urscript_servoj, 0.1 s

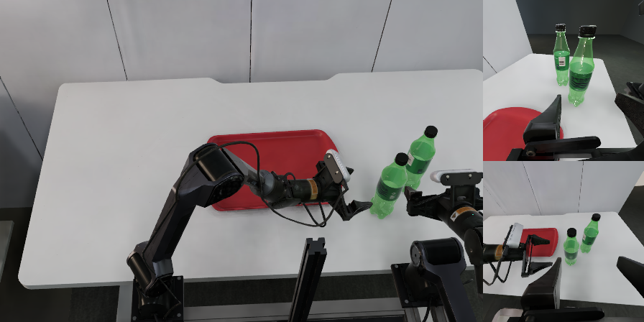R joints 3 0 -28 -1 63 2, 111 -306 274, 84 6 -53, 4 -100 -5, 97. L joints -61 120 -58 24 -39 -13, 206 -185 150, 22 -91 -34, -97 -23 0, 96. Camera -469 153 1216, 59 -5 -81, -7 -100 0
servoj([0.0439, 0.0014, -0.4859, -0.0187, 1.0949, 0.0360]) # right
rq_move(7) # right
servoj([-1.0671, 2.0930, -1.0129, 0.4195, -0.6797, -0.2206]) # left
rq_move(7) # left

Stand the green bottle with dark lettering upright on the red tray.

servoj([0.0447, 0.0011, -0.4862, -0.0140, 1.0862, 0.0369]) # right
rq_move(6) # right
servoj([-1.0697, 2.0939, -1.0131, 0.4177, -0.6807, -0.2191]) # left
